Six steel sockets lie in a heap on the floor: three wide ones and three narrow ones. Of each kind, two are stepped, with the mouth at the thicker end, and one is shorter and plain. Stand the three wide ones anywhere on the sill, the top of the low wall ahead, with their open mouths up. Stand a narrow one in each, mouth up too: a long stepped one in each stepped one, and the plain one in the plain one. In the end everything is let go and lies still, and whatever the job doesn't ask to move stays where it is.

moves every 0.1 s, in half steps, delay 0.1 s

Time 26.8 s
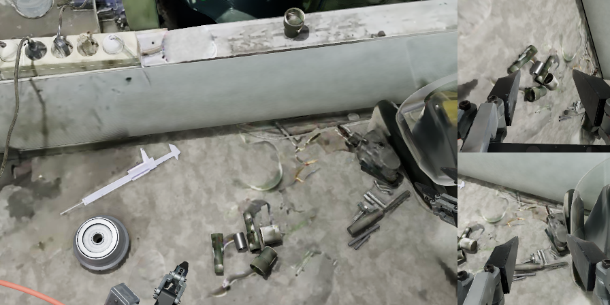C569 R579734328464570562586499551049e621681193 L481765296522573565535432565050e463686159

L558524505486480475500
Re520486504 L558524505484478475500
Re524482504 L556522506484476475500e516518521
L554524506484476475500e502518523
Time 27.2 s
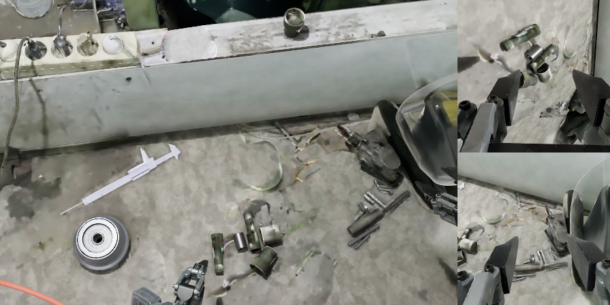C569 R579734328464570562586499551049e623680194 L490770297524575561509436576050e469690162

L556526504484478477500
L558526505484476477500
Re527480507 L556528504484476475500e516516523
Re533476508 L550530505484476477500e497518526
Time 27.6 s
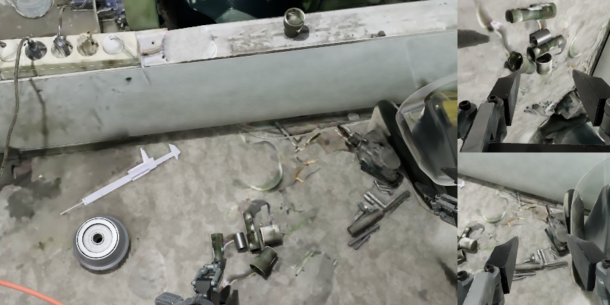C569 R579734328464570562586499551049e624679194 L500776298526578557483445582050e475693167

L546532507484476479500
L546530507484476477500
L534532504484474479500e510514524
Re535474511 L513532505483472481500e493514525
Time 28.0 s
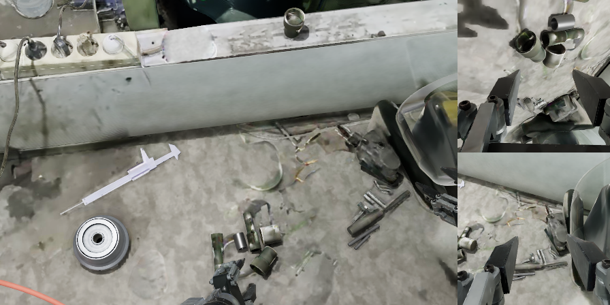C569 R579734328464570562586499551049e627676195 L508782300529580553459460582050e479696172

Re540468514 L518526503483476481500
R502504498 L517522505484476479500
L505522507483474481500e502512523
L495516503490482490500e475510514
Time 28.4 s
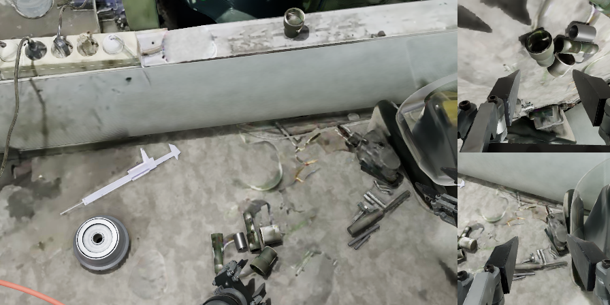C569 R579734328464570562586499551049e632673196 L511788300532581549439478576050e481698176

Re538468515 L504512503491488492500
Re543462518 L514512499488486488500
R503504496 L509510504488484488500e493508515
L497514504488480488500e481508515
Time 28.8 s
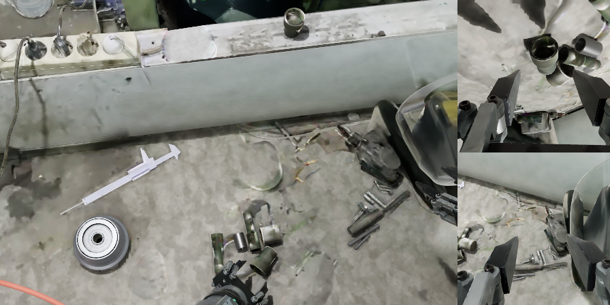C569 R579734328464570562586499551049e636669198 L511790301533583546428490569050e481700179

Re532470516 L506514503488482488500
Re541462522 L512512500490484490500
L504506503495490495500e495504507
L498502502e483504503
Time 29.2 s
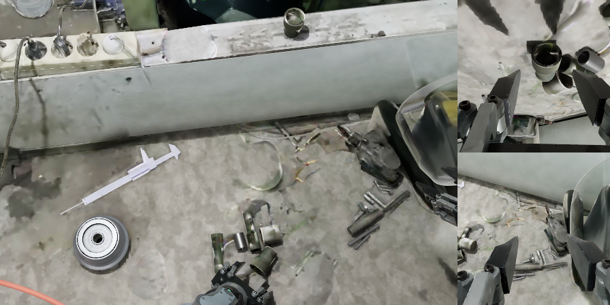C569 R579734328464570562586499551049e639666199 L512793301533583544420500560050e480701181

hold
L511498498
L508498500
L508498500
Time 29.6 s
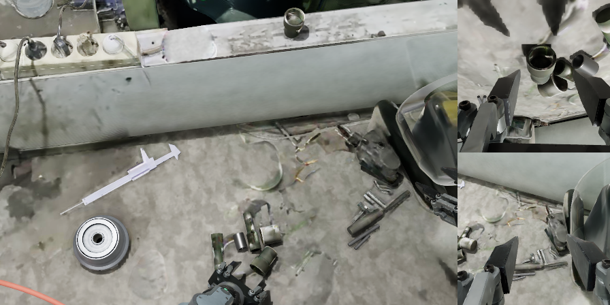C569 R579734328464570562586499551049e640665200 L511793301533584544419500559050e478701182

L506498499
hold
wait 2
L507514507
L513530517
